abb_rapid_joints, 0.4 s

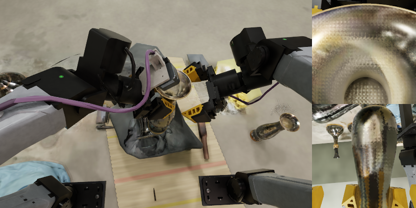R joints 4 84 58 -61 -59 99, 237 -90 502, -3 86 -52, -100 1 7, 92. L joints -35 78 53 -19 40 25, 228 -44 518, 7 -84 -54, -98 -15 11, 48. Camera 55 1 887, 39 -4 -92, -4 -100 2
T_ROB_R: MoveAbsJ [4.4,83.8,58.0,-60.7,-58.7,98.7], vmax, fine, tool0;
T_ROB_R: g_MoveTo 91.9;
T_ROB_L: MoveAbsJ [-35.2,78.3,52.9,-19.3,40.2,25.0], vmax, fine, tool0;
T_ROB_L: g_MoveTo 48.1;

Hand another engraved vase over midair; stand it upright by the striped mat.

T_ROB_R: MoveAbsJ [9.5,87.4,62.9,-61.5,-59.4,95.7], vmax, fine, tool0;
T_ROB_R: g_MoveTo 92.8;
T_ROB_L: MoveAbsJ [-35.9,77.8,54.6,-14.8,40.3,23.7], vmax, fine, tool0;
T_ROB_L: g_MoveTo 28.4;
